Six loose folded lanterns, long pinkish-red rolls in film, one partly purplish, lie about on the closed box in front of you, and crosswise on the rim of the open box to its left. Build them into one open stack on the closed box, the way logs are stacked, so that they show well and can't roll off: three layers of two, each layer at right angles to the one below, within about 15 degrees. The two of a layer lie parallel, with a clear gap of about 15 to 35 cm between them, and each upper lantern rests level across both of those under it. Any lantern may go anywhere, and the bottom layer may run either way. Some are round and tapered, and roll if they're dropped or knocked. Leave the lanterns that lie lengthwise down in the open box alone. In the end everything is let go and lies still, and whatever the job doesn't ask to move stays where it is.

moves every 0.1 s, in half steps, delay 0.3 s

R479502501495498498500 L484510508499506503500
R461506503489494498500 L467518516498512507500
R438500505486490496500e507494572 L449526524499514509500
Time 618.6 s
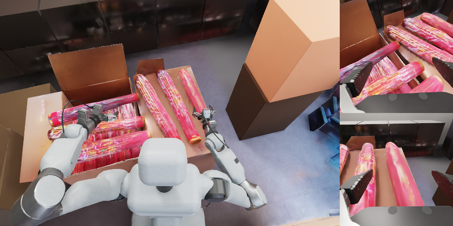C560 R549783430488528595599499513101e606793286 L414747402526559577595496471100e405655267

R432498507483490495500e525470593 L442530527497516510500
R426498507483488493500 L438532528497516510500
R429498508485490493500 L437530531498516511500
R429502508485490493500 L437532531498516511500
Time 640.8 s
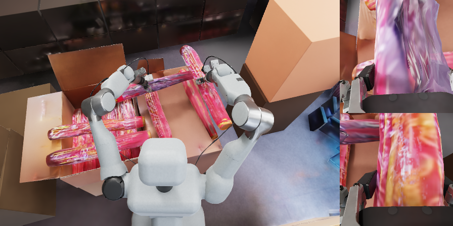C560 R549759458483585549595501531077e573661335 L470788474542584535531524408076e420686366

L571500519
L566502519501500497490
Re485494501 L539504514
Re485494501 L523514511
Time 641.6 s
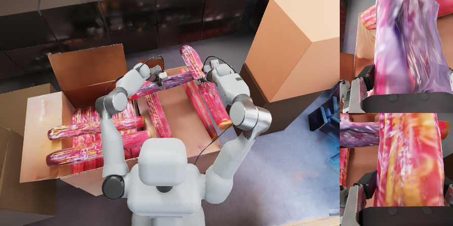C560 R549759458483585549595501531077e571660335 L491789480542583536531524408076e430693372

L502510506
L501512504
L503514501e480522505
L503512501e477522506
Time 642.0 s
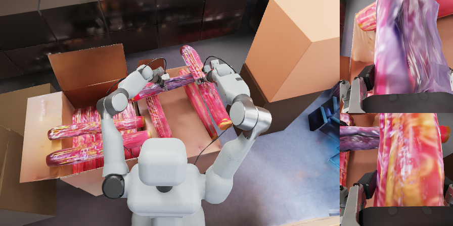C560 R550759458482585549595502531077e571660335 L495794480542583535531523408076e429698375

L504510501
L503512501
L499508503
L499502503502502499526
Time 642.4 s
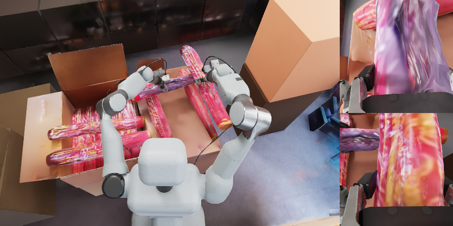C560 R549759458482585549595502531077e571660335 L496796480542584535531524408076e427701375

L499500503502502499526e490508501
L496502501500500500522e490508501
L496506499499498498507
L497506497
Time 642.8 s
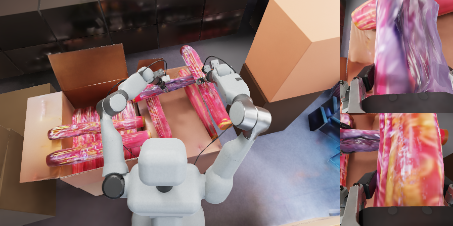C560 R549759458482585549595502531077e571660335 L496797481543583536530524408086e427702376

L497506497
L499504498
hold
hold
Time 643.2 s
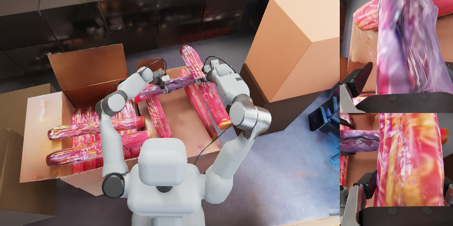C560 R549759458482585549595502531077e571660335 L496797481543583536531524408100e426703376

hold
hold
hold
L501480496
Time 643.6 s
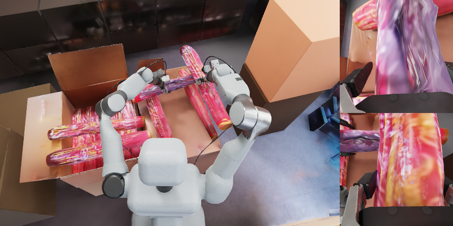C560 R549759458482585549595502531077e571660335 L496798481543583536531524408100e425703376

L503458490
L507420485
L510400480
L504402475
L497416473
L478448461498502501500
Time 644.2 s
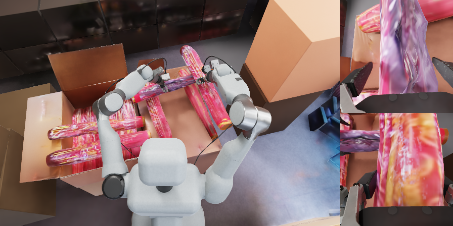C560 R549759458482585549595502531077e571660335 L496788478543583536531524408100e423697373

L464466453
L453488451496500499500e444478467
L449500452e444482467
L451504452
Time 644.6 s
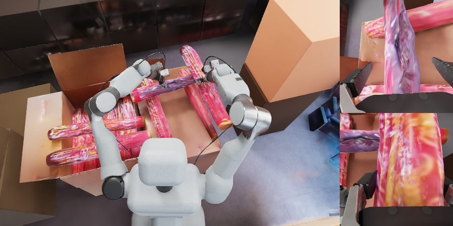C560 R549759458482585549595502531077e571660335 L493774472543583535531523408100e418687367

L448504450496502501500
L448506450
L449504452497502499500
L448504450
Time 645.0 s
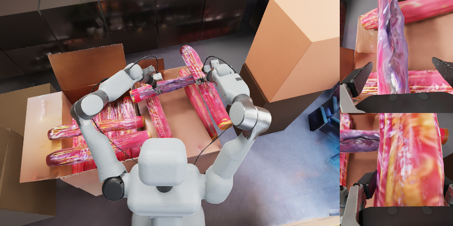C560 R549759458482585549595502531077e571660335 L483774462543584534531521407100e407683360

L446504451496500499500
L448506450e464484460
L447504453
L445506452497500499500
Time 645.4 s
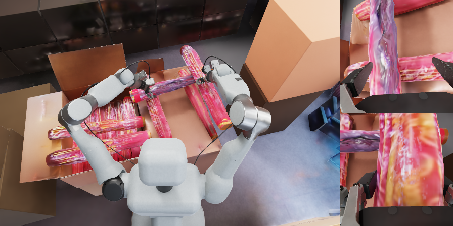C560 R549759458482585549595502531077e571660335 L472775453544584532530519407100e397681352

L447504453496500499500
L447506453
L449504452497500499500
L448504450
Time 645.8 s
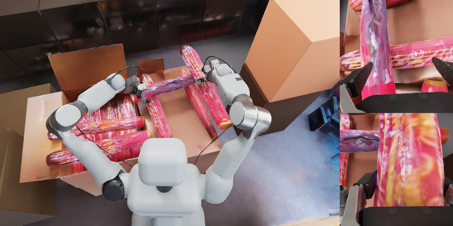C560 R549759458482585549595502531077e571660335 L461777443544585530530517406100e388680344

L447504453497502499500e471496453
L449504452496502499500e475496454
L445504454
L447504453
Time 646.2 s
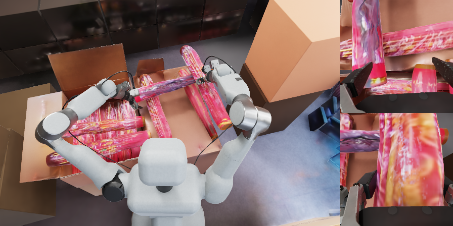C560 R549759458482585549595502531077e571660335 L451778435544585528531516406100e381681336

L449504452497500499500
L449504452
L448502455497500499500
L448502455496500499500e478508450
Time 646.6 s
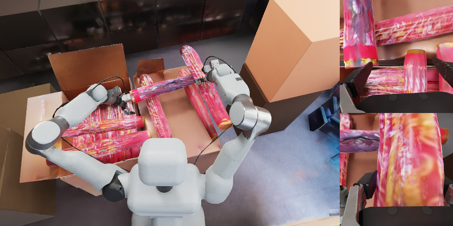C560 R549759458482585549595502531077e571660335 L439779424544586526530513405100e374682324

L448502455e480508450
L446504456497500499500
L449504452
L448504455497500499500
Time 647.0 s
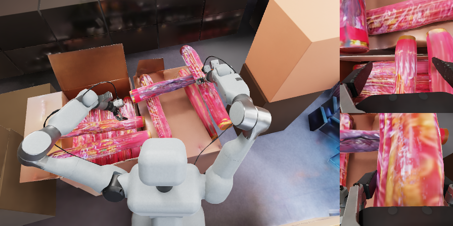C560 R549759458482585549595502531077e571660335 L430780415545586524529511405100e369684316

L450502454
L447502457497498499500
L448502455e496502453
L446504456497500499500e502494457
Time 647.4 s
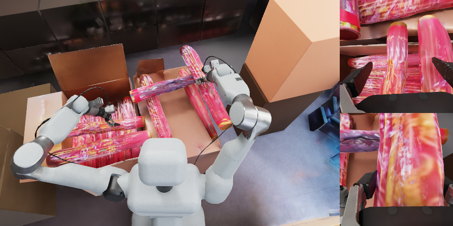C560 R549759458482585549595502531077e571660335 L417782405545587521529509405100e364688303

L445506454
L442504457498498501500
L441502455497498499500
L441504455496498499500
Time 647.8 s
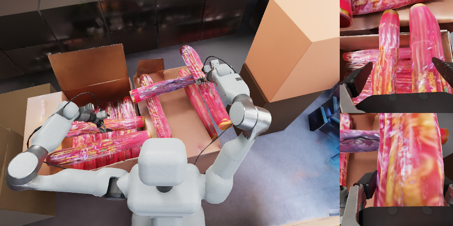C560 R549759458482585549595502531077e571660335 L407783395546587520529507404100e363689294

L440506456
L441504455
L441504455498500501500
L441504455496500501500
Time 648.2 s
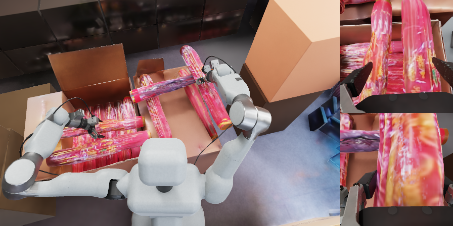C560 R549759458482585549595502531077e571660335 L396784386546587518529504404100e364688287

L440504456e515478488
L441508455496498499500e516478490
L446512456
L465510472
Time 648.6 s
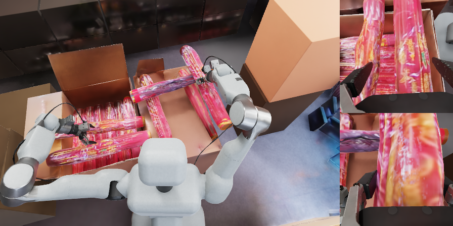C560 R549759458482585549595502531077e571660335 L387785378546587516528503404100e365686282

L477516478
L484524480
L487526481e503494509
L491520486497500499500e502492512
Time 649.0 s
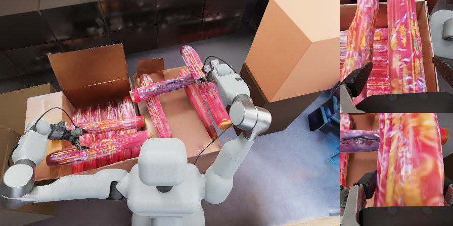C560 R549759458482585549595502531077e571660335 L377788369547587514528501404100e367683281

L496518489
L501516497
L504514499
L506514498
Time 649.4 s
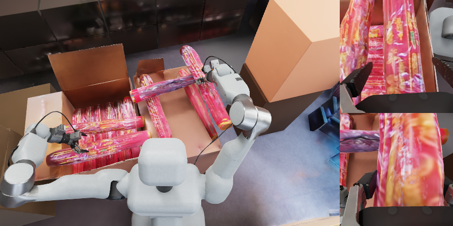C560 R549759458482585549595502531077e571660335 L375792366547587514528500404100e368682282

L506514498
L506514498
L503510497
L501506497
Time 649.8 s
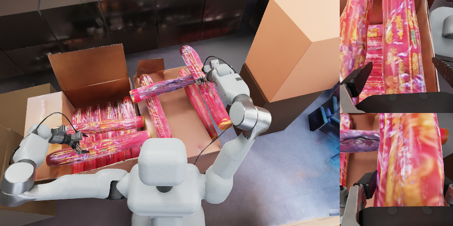C560 R549759458482585549595502531077e571660335 L376795367547587514528500404100e367683283

hold
hold
hold
hold
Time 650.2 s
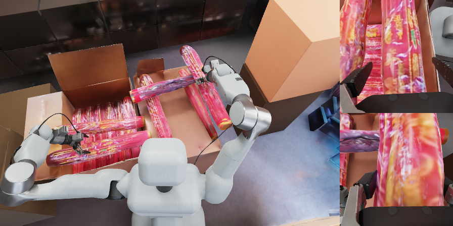C560 R549759458482585549595502531077e571660335 L376797366547587514528500404100e367684283

L507516502
L516530503
L529544503
L531552504
L534556505
L532554506
L532552508
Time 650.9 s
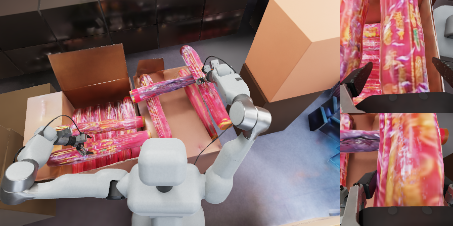C560 R549759458482585549595502531077e571660335 L380804367546588514529500404100e365686285

L532550508
L526540508
L521530505
L510514503500500500460
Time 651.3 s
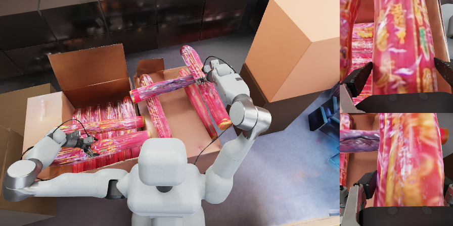C560 R549759458482585549595502531077e571660335 L386815369546588514529500404100e361692288

L504502501500500500460
L499498503500500500460
L500498500500500500460
L500498500500500500460
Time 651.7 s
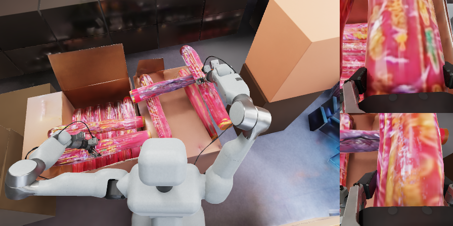C560 R549759458482585549595502531077e571660335 L389820370547587514529500404084e359696290

L500498500500500500460
L500478500
L497458499
L493426505
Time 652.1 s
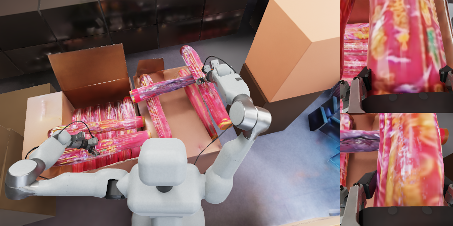C560 R549759458482585549595502531077e571660335 L389820370546588514529500404077e360695289

L493402505
L492392507
L492396507e538442476
L496420508e530456483
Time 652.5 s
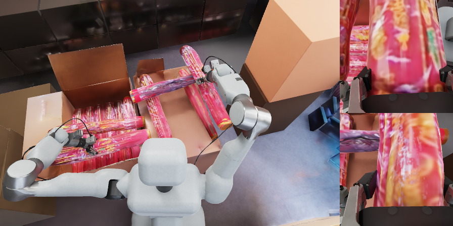C560 R549759458482585549595502531077e571660335 L388810368547587512529498404077e363690287

L494442506
L496470506
L494486508
L499494504
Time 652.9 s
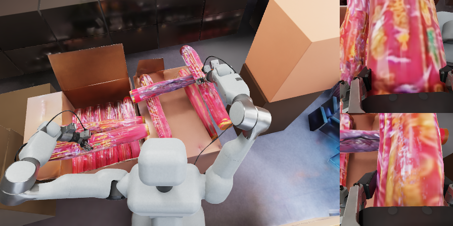C560 R549759458482585549595502531077e571660335 L388793368547588513529499404077e369680283

L499494504
L499496504
L499498503
hold
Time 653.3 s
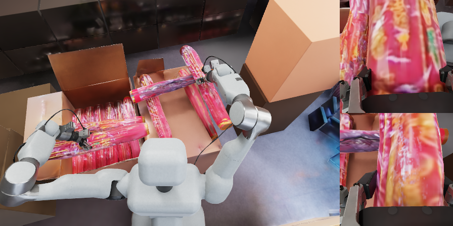C560 R549759458482585549595502531077e571660335 L387790369546588513529499404077e370679282

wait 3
L517498507
L536498513
L558500513
L567502514
L571502515
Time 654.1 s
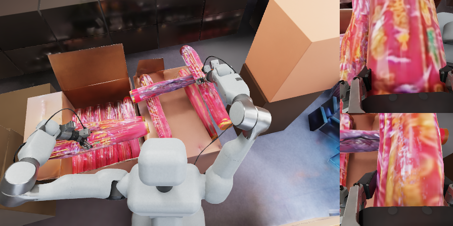C560 R549759458482585549595502531077e571660335 L389790370546588514530500404077e370679282

L574502516
L576504515
L577504515
L577502515
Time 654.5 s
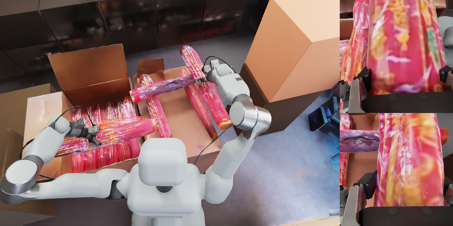C560 R549759458482585549595502531077e571660335 L401789374546588515530500405077e370678284

L576502515
L576502517
L576502515e501498538
L576502515e502496542
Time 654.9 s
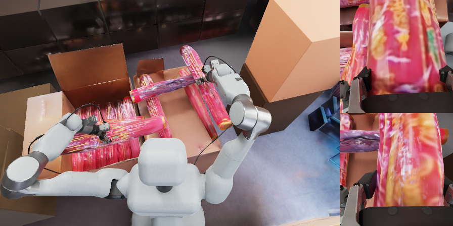C560 R549759458482585549595502531077e571660335 L415789379546588514530500405077e369679288

L573504514
L573504514499502498490
L575504514
L573504514
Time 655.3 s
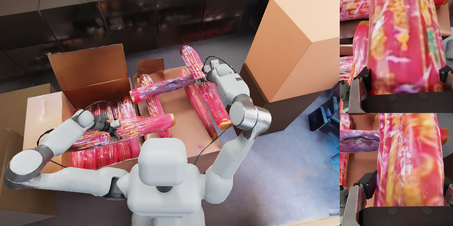C560 R549759458482585549595502531077e571660335 L428789383546588515530500405077e369679295

L573502514
L574504516e528480560
L573504514e532478561
L570504513
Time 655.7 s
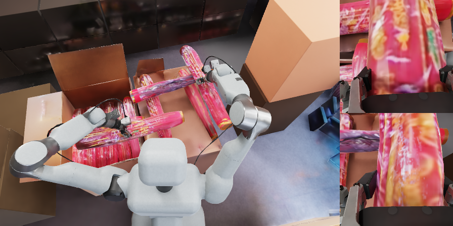C560 R549759458482585549595502531077e571660335 L444789388547587515530500405077e370679306

L571504515
L570504518
L568504518
L568502518
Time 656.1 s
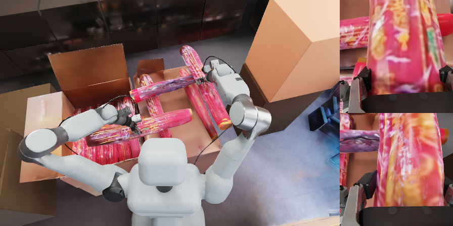C560 R549759458482585549595502531077e571660335 L457789391547587515530500405077e375676316

L571502519
L569502520
L569502520500500500490e555484548
L569502520e559486547
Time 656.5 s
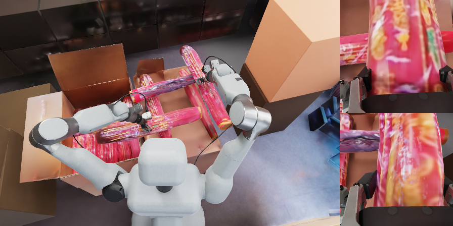C560 R549759458482585549595502531077e571660335 L473789396547587514530500405077e385672329

L568502523
L568502523
L569500522
L569500522
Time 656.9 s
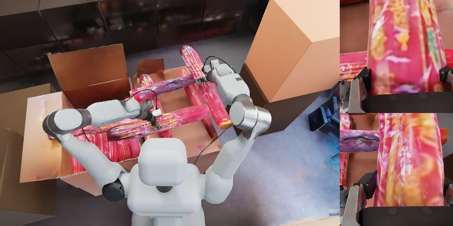C560 R549759458482585549595502531077e571660335 L487789400547587514530499405077e396670339

L569500522
L570502524
L570500524
L568502525
